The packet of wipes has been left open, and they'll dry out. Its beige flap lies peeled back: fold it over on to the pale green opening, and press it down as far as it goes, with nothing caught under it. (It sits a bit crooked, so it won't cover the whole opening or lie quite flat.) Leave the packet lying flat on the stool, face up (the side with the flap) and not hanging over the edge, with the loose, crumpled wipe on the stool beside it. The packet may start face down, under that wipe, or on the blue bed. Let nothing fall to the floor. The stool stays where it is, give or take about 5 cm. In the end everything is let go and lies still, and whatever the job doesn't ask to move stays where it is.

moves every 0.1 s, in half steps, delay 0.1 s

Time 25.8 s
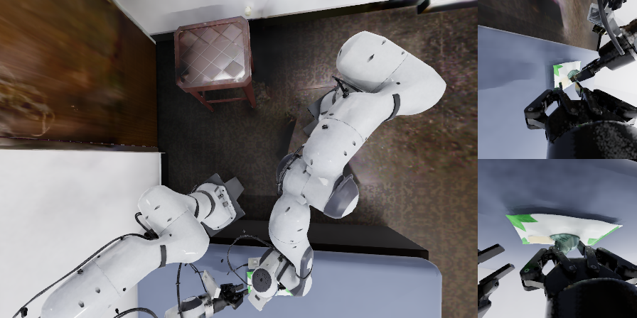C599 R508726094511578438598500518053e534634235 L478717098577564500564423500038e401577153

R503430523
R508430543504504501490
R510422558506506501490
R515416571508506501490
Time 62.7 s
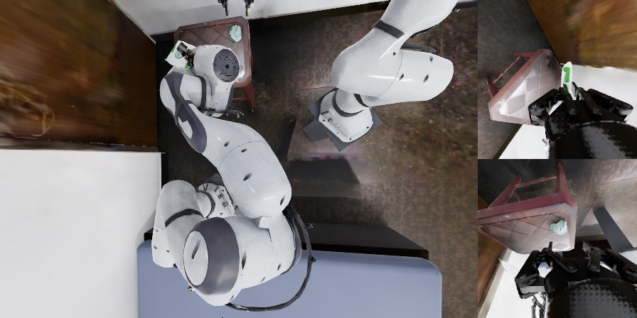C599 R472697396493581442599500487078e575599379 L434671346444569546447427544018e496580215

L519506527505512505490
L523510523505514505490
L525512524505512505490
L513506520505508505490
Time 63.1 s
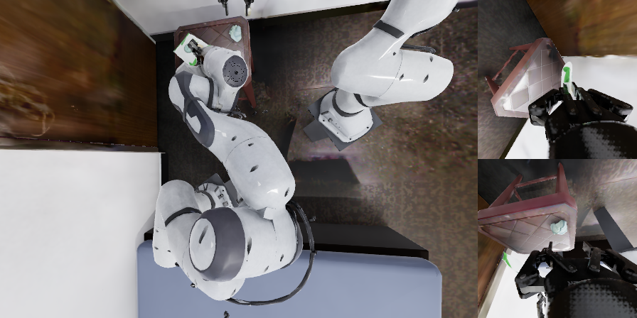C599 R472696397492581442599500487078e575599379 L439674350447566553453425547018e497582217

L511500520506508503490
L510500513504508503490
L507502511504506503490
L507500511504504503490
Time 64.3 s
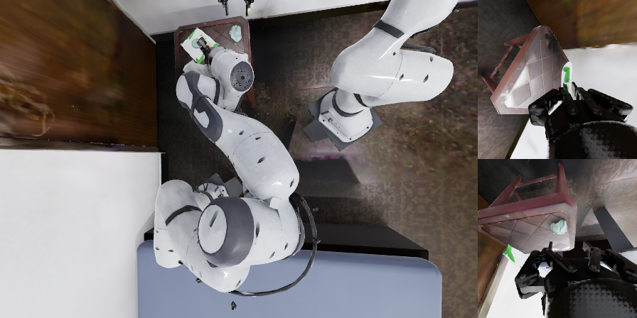C599 R472696396492581442599500487078e575599379 L444677354450564558458423549018e499585220

L498494502
hold
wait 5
L515522512504506503490
L531544526507514505490
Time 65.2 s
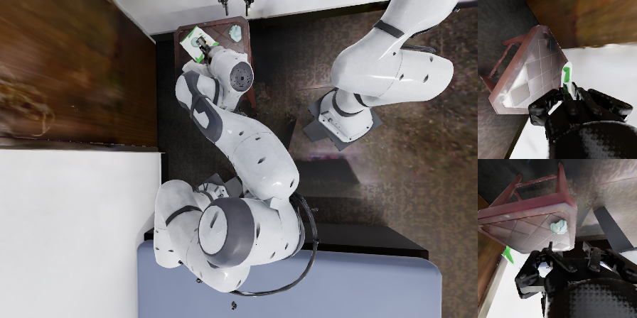C599 R472696396492581442599500487078e575599379 L444676355450563559459423548018e500587220

L527546524507512505490
L521546523507508505490
L527546524507510505490
L522540517506508503490
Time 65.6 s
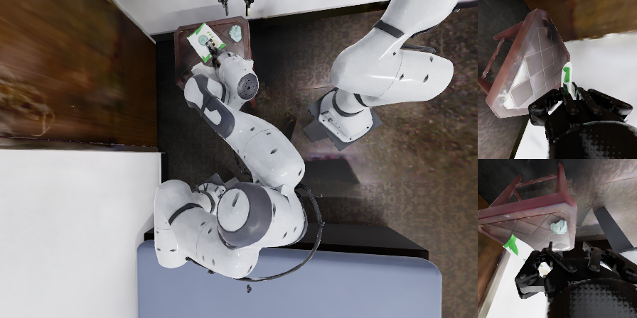C599 R472696396492581442599500487078e575599379 L451686359453557567468418547018e504597224

L503542510508502503490
L499538506508500503490
L506554503506500503490
L504554499
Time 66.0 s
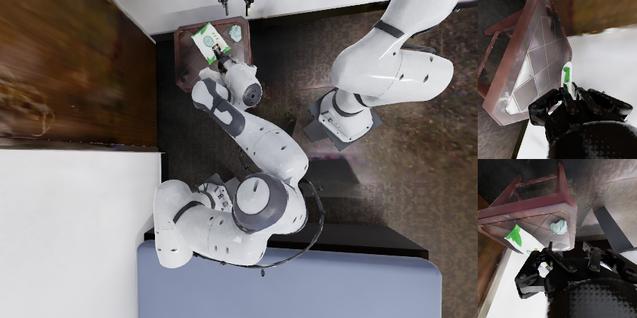C599 R472696396492581442599500487078e575599379 L451696360452552570471415544018e508607226

L504538499
L507534495
L507540491498500500514
L508542489498498500509
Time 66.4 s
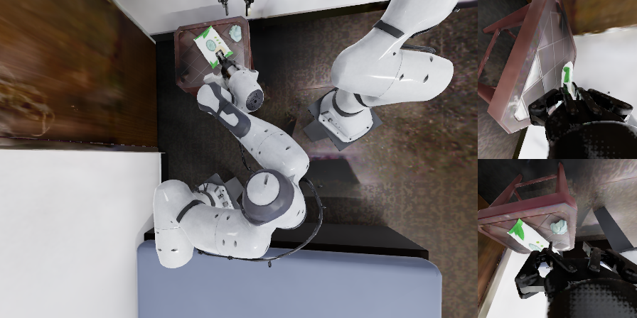C599 R472696396492581442599500487078e575599379 L452702360452552571471414543018e510614226

L505538491498498498518
L504530497498500498510
L500524498498500498516
L502522498500500498508
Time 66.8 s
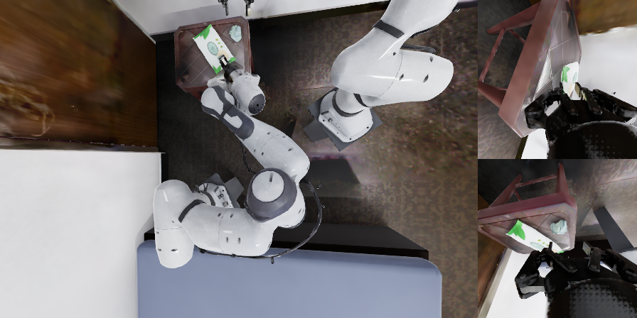C599 R472696396492581442599500487078e574599379 L453707358452553570471415544037e512618225

R473500490501488504483 L512512487500500500508
R444500480503478508483 L520510472
R452500485501484504485 L515504476
R455504490503484504477 L514502472
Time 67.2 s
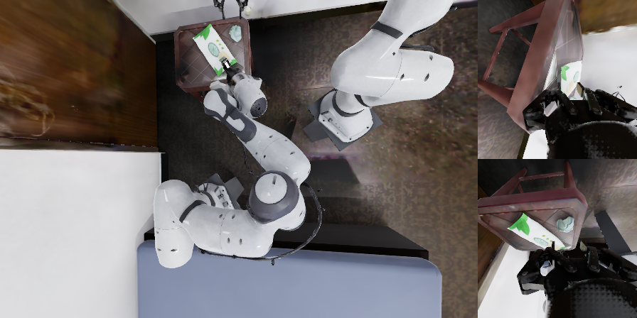C599 R464696393495582443600504497060e569601380 L456709355453552571471415544044e513620222

R457504492503478508483 L518504468
R459506486501484504485 L516506472
R452510483504484503479 L516500470
R451510489503478508484 L511496475
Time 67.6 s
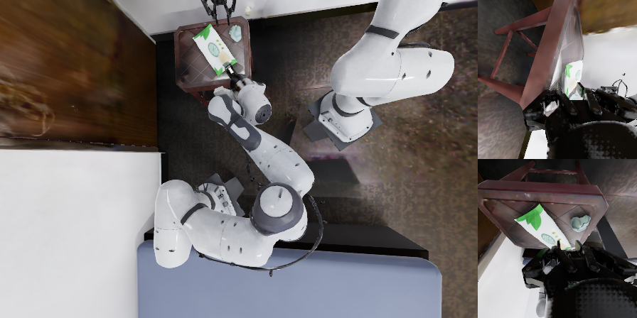C599 R456697390498583444599509510041e560605380 L459708350452552571472414543044e513616217

R438512482503474508477 L508478485485498490495
R432518481503476506486 L503462492472500482495
R465512493503488504493 L495466505478500485500
R476510497501490504491e469508492 L489484519482500485494
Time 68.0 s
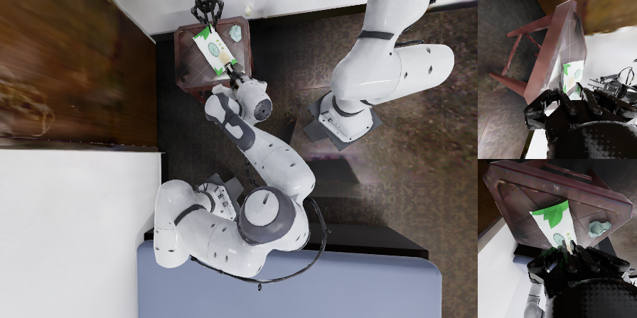C599 R444699386502584446595514526018e549610378 L459700350458564564464423553039e507602220

R476510495501486504491e469510490 L505508511483502490494
R461512487503486504492 L508496513480502487500
R471508490502492500500 L494488515485500490500
R486508500500494502491 L498502512489500492493
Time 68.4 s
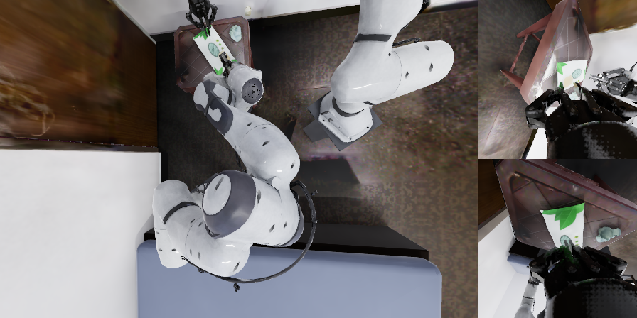C599 R439701384504585448593517534009e544611377 L458699352462572558460431560033e498588228

R490508503500494502491 L509512505489502494493
R481510493502494502491 L507504511489502492495
R483508494502494500500 L496496516491500493500
R488508498500494500500 L501504510491500495500
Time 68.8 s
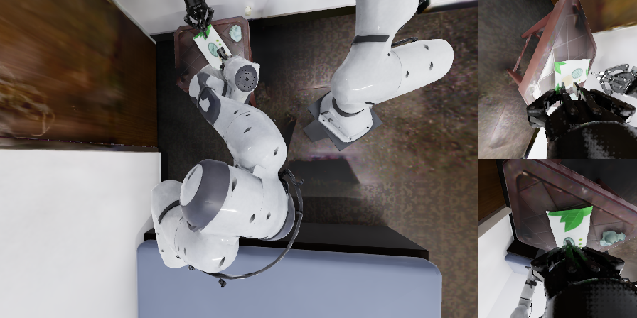C599 R436702383505585448591518538000e541613376 L458699354465577553458436564026e492583233

R490508501500494500500 L507506507491500495500
R486510498502494502500 L507500511491500493500
R486508496 L499498510493502493500
R494504499 L501500504
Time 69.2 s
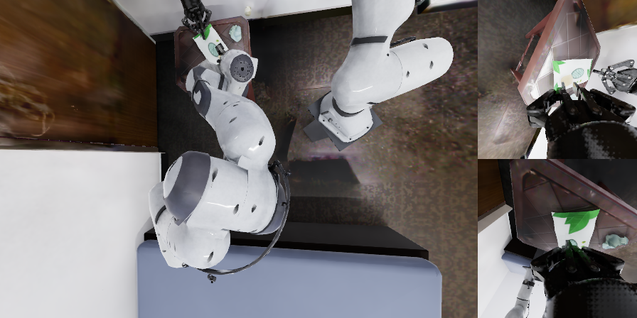C599 R433703382505586449589520542000e538615375 L457699357468581549455442568026e487580237

R500504502 L506504499
R500504502 L508504497
L504502499
hold
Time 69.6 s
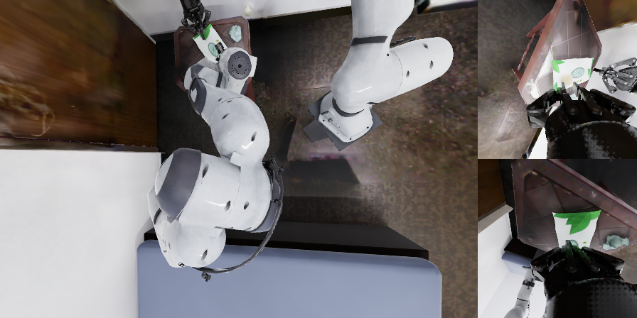C599 R433703383505586449589520542000e538615374 L458700356469582548455442569026e485579238

hold
hold
hold
hold
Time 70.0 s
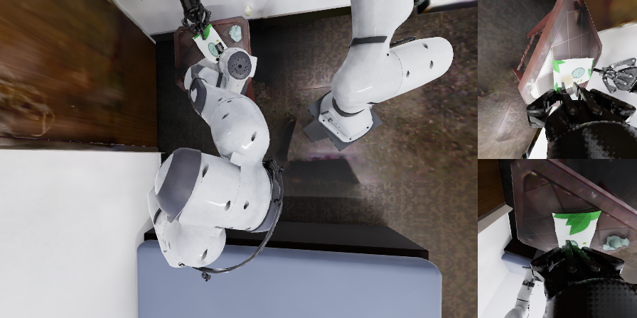C599 R433703383506586449589519542000e537616374 L458700356469582548455442569026e485579238

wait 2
R499512504500498500500 L503516506500498500500
R501522506500496500500 L505530511500496500500
R499528508 L502534514500494502500
R499514506500496500500 L501518508
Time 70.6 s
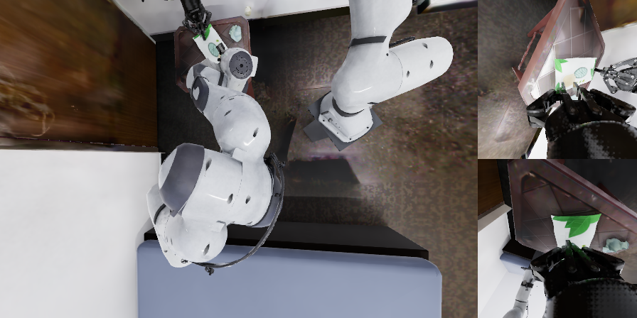C599 R433707384507586449588519543000e536618374 L459704358468582547454443568026e486581240

R499508504 L502510502
R500510500 L500512500
R500518500 L498518500
R498518502 L500518502
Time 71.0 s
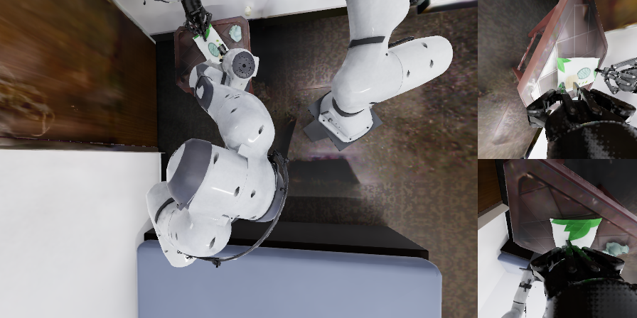C599 R433709384507586449588519544000e535619374 L459707358467582547453443568026e487584242

R498520502 L500514502
R498522502 L500514502
R498520502 L500514502
R500522502 L500516500
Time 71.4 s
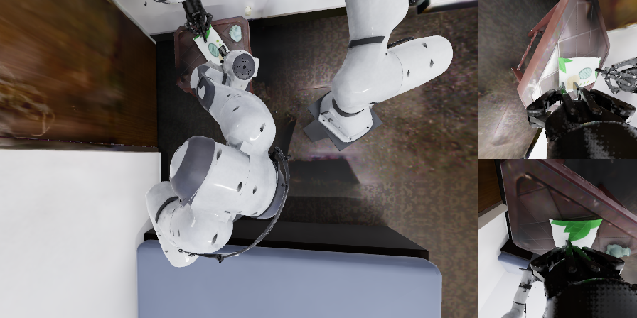C599 R433710384507585448587519544000e535620374 L459708358468582547453443567026e488585243

R500522502 L500516500
R500520502 L498516498
R500520502 L498516498
R500520502 L498514498
R500520502 L498514498
R500520502 L498514498
R500520502 L498514498
R500520502 L498514498
R500520502 L498514498
R500520502 L498514498
R500520502 L498514498
R500520502 L498514498
R500520502 L498514498
R500516502 L493508505
R500514502 L488502513
R502514500 L483502518
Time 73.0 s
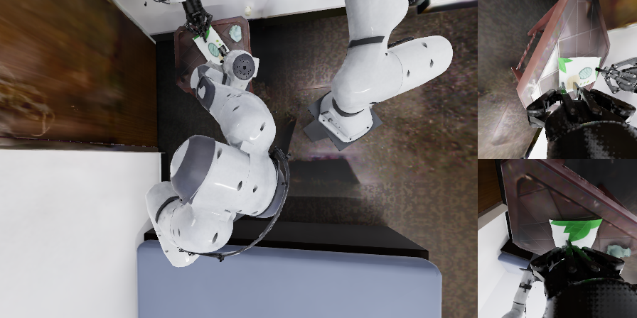C599 R432710384507586449588520544000e535621374 L459708359468582548453443567026e487585244

R504514499 L481504518
R504514499 L490504511
R504514499 L497502504
R504514499 L497492504
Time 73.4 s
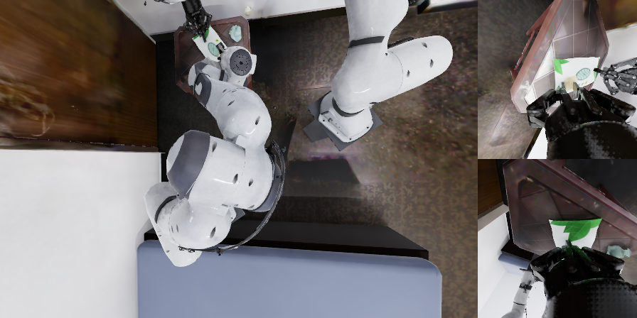C599 R432710384507586449588520544000e535621374 L457708361468582547453443567026e486585245

R504514499 L496482503
R504514499 L493470507
R504514499 L490462511
R504516497 L483460518
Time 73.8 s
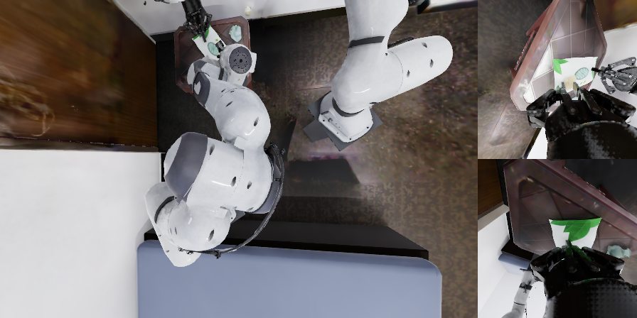C599 R432710384506586449588520544000e535621374 L457704362468582547453443568026e485583245

R506516497 L478460525
R507516495 L471464536
R509516495 L464470542
R509516495 L464482544
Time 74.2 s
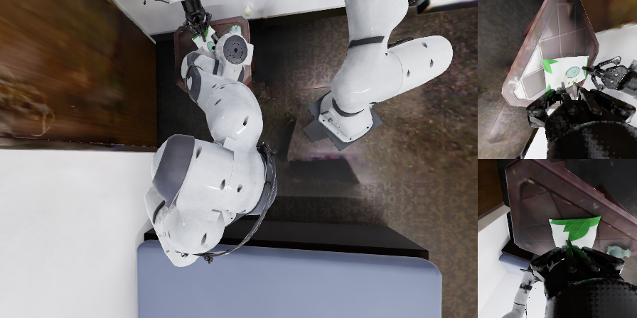C599 R432710385506586449588520544000e535621374 L452697368467582547453443567026e481581246

R509516495 L470492540
R507516495 L472500543
R507516495 L466508544
R507516495 L473522539
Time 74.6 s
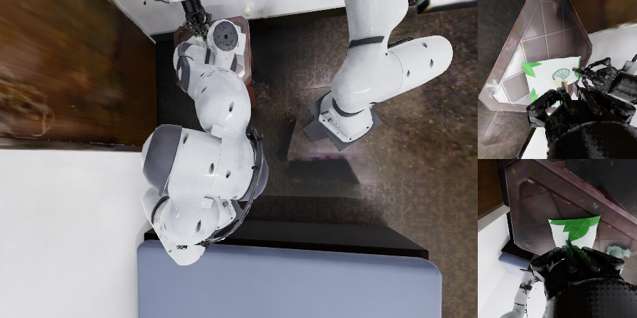C599 R432710385506586449588520544000e535621374 L447697375468582547453443567026e478582251

R507516495 L478528531
R507516495 L483528524
R507514495 L487530518
R506514497 L494528511
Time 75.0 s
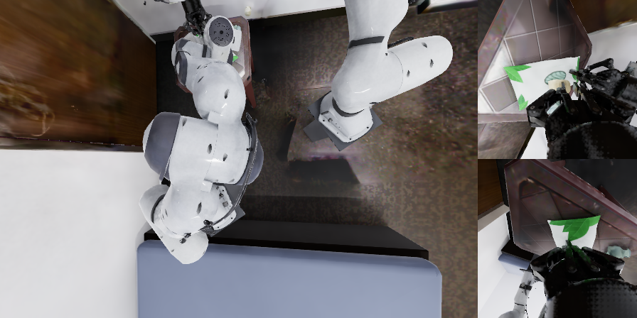C599 R432710384506586449587520544000e535621374 L443701380467582547453443567026e476586257

R506514497 L497526506
R506514497 L500520502
R506514497 L500518500
R506514497 L500520500
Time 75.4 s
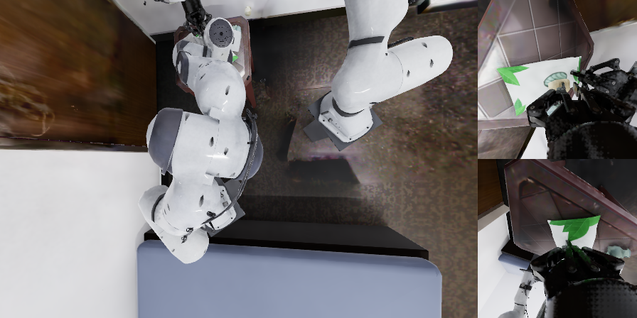C599 R432710384506586449587520544000e535621374 L443704381467582547453442567026e476589259

R506514497 L500522502
R506514497 L500522500
R506514497 L500520498
R506514497 L500518498
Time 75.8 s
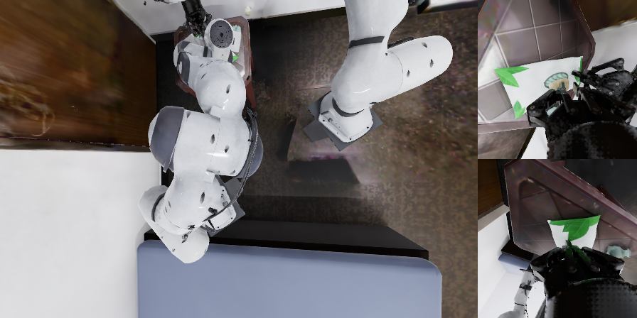C599 R432710384506586449587520544000e535620374 L443705382467582547453442567026e476589258

R506514497 L500516498
R521476495 L510474483
R537436493 L520432468
R551414493500500500514 L528406453500500500513
R553418493500502500510 L527414447498500502513e500432427
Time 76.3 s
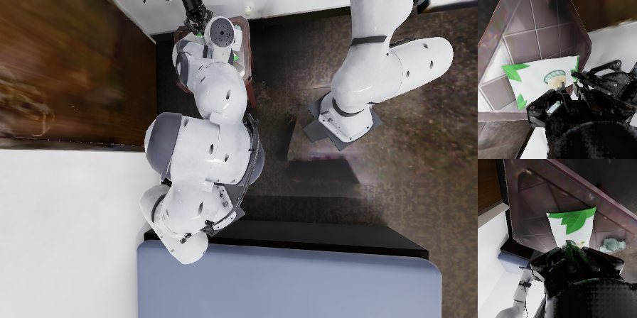C599 R438699384507586450587519545002e540614375 L447694377468582548453443567029e476583253

R544450490498502500534 L520440456500500502534e498452443
R532462490498500500525 L519446464500500502525
R527460494500500500540 L519444466500500500540
R529456492500500500540 L521444462498498502540
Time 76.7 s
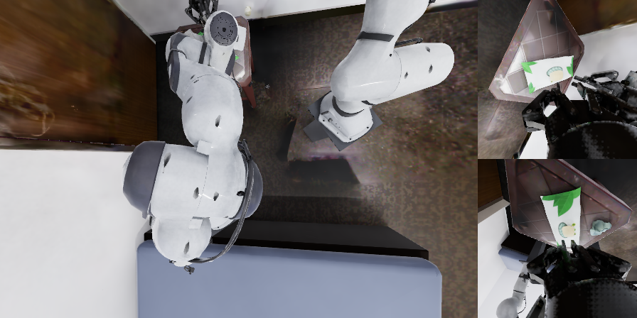C599 R445690383507586449588519544029e549605377 L451682370468582548454442567057e476573241

R525466495500500500540 L511466475498498502531
R519480496500500500540 L501488490500500502522
R509490495500500500540 L494506501502500500512
R509490495500500500534 L498504502
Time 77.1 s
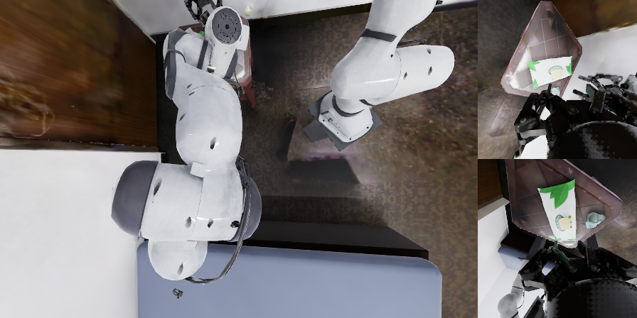C599 R448684382507586449587519545063e554600376 L452677367467582547454442567088e475570236

R510486497500502500525
R512486498498500500517
R511490495498500500508
R504496497
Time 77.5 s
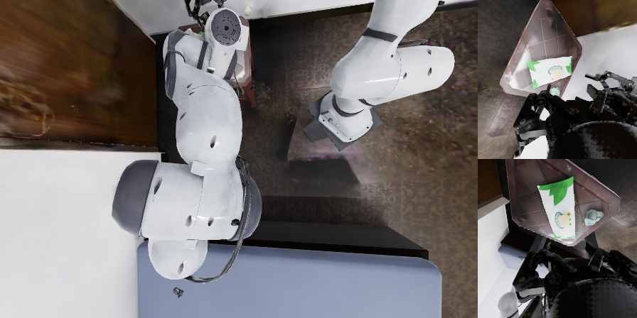C599 R450682382507586449588519544088e555599376 L453678367468582548454442567088e475570236

hold
hold
hold
hold
hold
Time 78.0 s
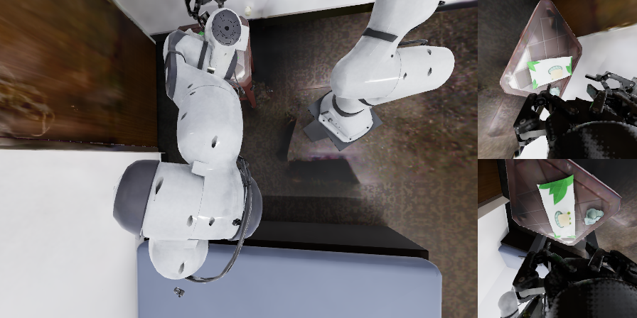C599 R450682382507586449588519544088e555599376 L453678367467582548453442567088e476570236

hold
hold
hold
hold
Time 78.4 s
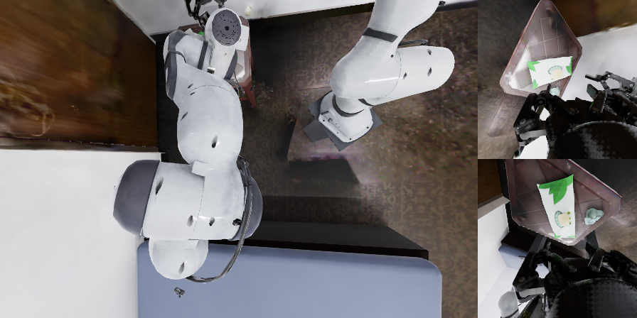C599 R450682382507585449588519544088e555598376 L453678367467582548453442567088e476570236

hold
hold
hold
hold
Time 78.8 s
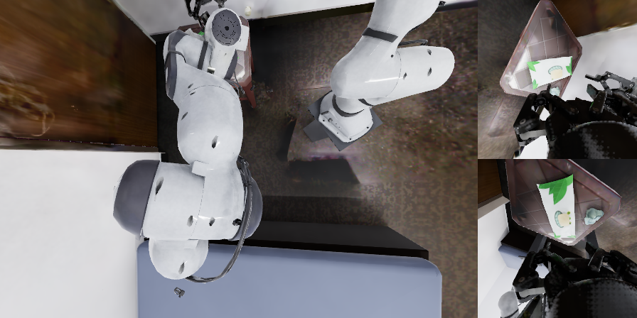C599 R450682382507586449588519544088e555598376 L453678367467582548453442567088e476570236

hold
hold
hold
hold
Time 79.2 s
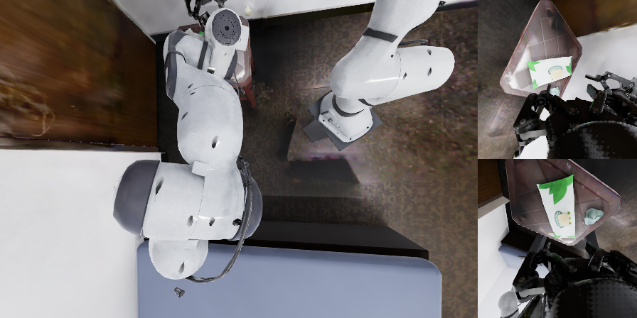C599 R450682382507586449588519544088e555598376 L453678367467582548453442567088e476570236

hold
hold
hold
hold
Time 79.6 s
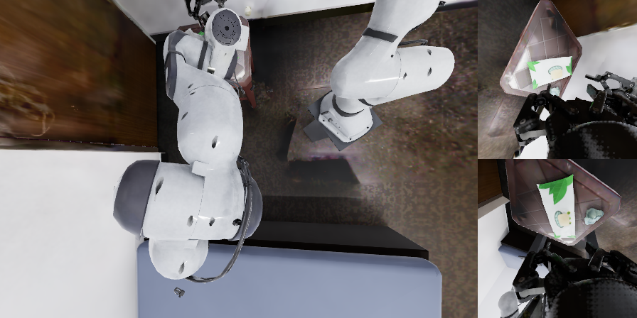C599 R450682382507586449588519544088e555598376 L453678367467582548453442567088e476570236

done
